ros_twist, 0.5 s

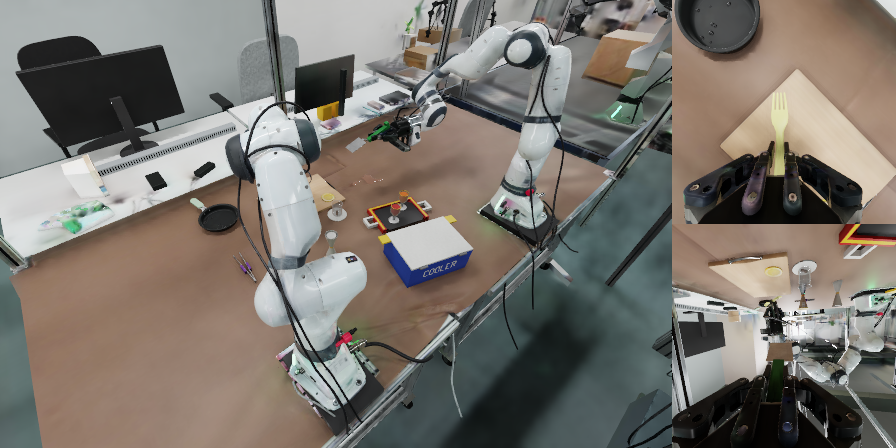R 498 -160 272, 19 98 -1, -98 19 5, 20. L 613 222 71, 9 4 -100, 65 -76 3, 15. Camera -352 753 964, 55 -46 -70, -64 -77 0

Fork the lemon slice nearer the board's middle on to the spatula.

right_twist: {linear: {x: 0.001, y: 0.000, z: 0.000}, angular: {x: -0.01, y: 0.01, z: 0.00}}
right_gripper: {position: 0.000}
left_twist: {linear: {x: 0.001, y: 0.000, z: 0.001}, angular: {x: -0.01, y: 0.00, z: -0.01}}
left_gripper: {position: 0.000}
